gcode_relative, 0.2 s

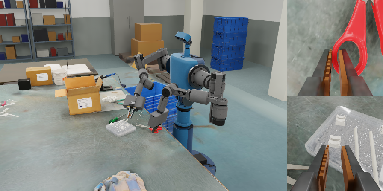R 478 135 76, 51 60 -62, 76 -65 0, 12. L 371 301 31, 14 -27 -95, -87 -49 1, 7. Camera 942 1678 811, -32 -88 -34, -94 34 0

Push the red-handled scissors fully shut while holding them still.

T1 G91 G1 X-7.9 Y1.5 Z-1.4 A0.5 B0.1 C0.8 S10.7
T2 G91 G1 X2.9 Y-5.7 Z-0.5 A0.0 B0.0 C0.0 S0.0
